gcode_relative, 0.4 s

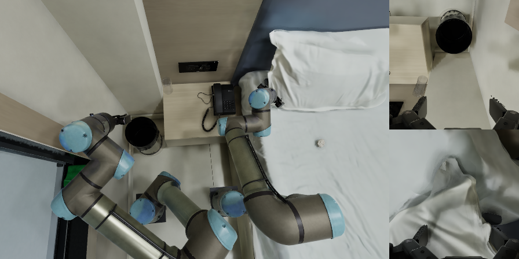R 521 -477 645, 41 -57 -71, 81 58 0, 88. L 380 273 801, 51 1 -86, -1 100 1, 87. Camera 74 0 1568, 29 -6 -96, -8 -100 3

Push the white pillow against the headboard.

T1 G91 G1 X0.7 Y-19.7 Z1.5
